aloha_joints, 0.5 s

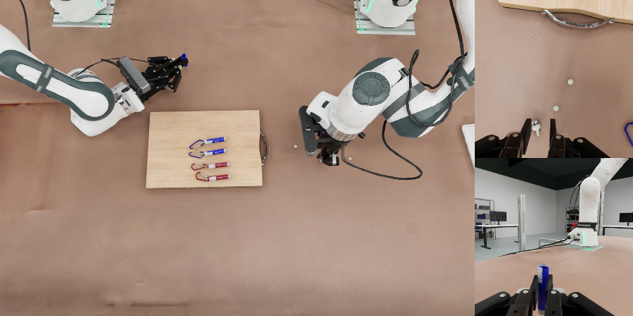R joints -33 61 49 -129 38 118 -148, 255 -144 88, -63 77 1, 77 63 -1, 13. L joints 28 39 -55 -118 43 136 29, 528 256 66, 0 -7 -100, -99 -10 1, 26. Camera 872 23 1030, -32 0 -95, -1 100 0
[0.482, 0.683, -0.960, -2.063, 0.745, 2.366, 0.513, 0.29, -0.580, 1.064, 0.863, -2.243, 0.662, 2.065, -2.587, 0.14]

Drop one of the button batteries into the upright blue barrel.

[0.613, 0.511, -0.891, -2.253, 0.632, 2.547, 0.223, 0.28, -0.609, 1.083, 0.884, -2.249, 0.624, 2.084, -2.557, 0.00]
